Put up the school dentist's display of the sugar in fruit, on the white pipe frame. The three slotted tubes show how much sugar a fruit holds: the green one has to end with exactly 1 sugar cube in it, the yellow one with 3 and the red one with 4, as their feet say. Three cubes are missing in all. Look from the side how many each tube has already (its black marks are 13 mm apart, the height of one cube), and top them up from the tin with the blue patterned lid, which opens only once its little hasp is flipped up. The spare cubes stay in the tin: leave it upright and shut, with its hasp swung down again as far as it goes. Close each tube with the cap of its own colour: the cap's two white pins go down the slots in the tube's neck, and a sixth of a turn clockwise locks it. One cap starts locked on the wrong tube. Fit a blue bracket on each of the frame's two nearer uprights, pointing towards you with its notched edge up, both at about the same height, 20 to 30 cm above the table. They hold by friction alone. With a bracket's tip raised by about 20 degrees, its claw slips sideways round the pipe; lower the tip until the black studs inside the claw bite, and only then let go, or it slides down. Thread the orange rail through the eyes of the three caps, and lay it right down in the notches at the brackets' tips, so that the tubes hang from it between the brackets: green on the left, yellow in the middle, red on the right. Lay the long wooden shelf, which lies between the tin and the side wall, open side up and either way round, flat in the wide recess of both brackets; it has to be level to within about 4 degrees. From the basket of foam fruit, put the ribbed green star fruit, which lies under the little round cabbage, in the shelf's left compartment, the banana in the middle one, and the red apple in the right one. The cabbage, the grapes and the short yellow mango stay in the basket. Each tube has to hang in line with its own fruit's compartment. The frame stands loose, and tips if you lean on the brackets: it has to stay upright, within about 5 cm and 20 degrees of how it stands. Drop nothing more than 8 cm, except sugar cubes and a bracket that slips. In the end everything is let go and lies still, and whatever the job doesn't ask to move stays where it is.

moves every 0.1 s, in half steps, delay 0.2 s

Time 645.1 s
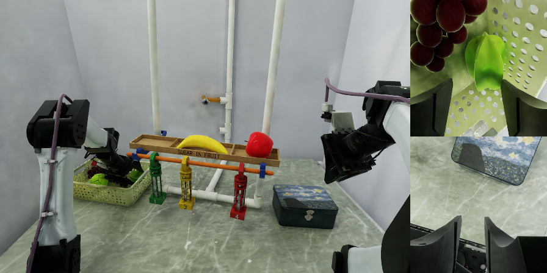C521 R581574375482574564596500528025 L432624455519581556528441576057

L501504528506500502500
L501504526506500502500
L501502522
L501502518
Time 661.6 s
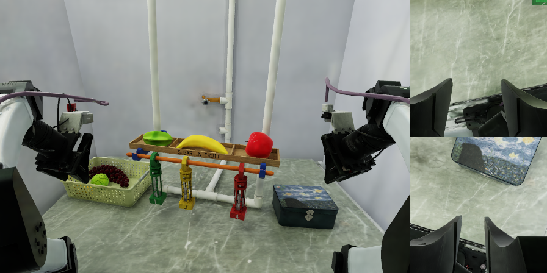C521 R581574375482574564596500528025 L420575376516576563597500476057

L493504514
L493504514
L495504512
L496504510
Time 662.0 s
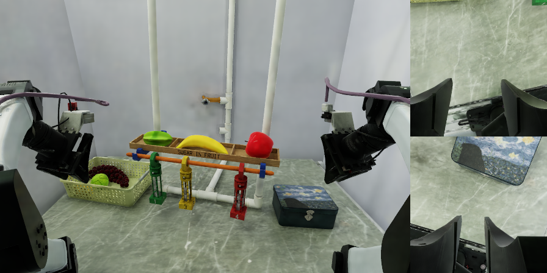C521 R581574375482574564596500528025 L420575376516575564597501474057

L498502504
hold
hold
hold
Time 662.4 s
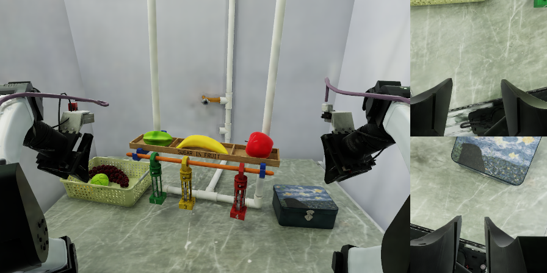C521 R581574375482574564596500528025 L419576378517575564596501474057

hold
hold
hold
hold
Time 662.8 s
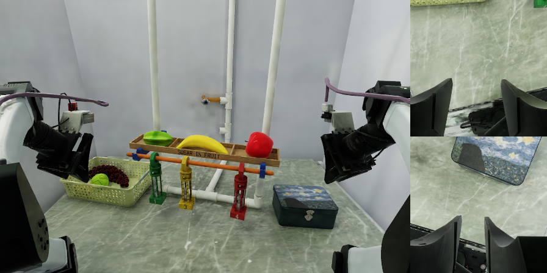C521 R581574375482574564596500528025 L419576378517575564596501474057

hold
hold
hold
hold
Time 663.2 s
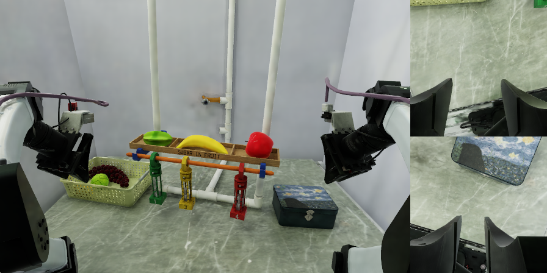C521 R581574375482574564596500528025 L419576378517575564596501474057

hold
hold
hold
hold
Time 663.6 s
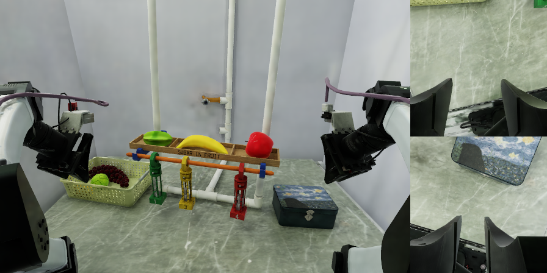C521 R581574375482574564596500528025 L419576378517575564596501474057

done
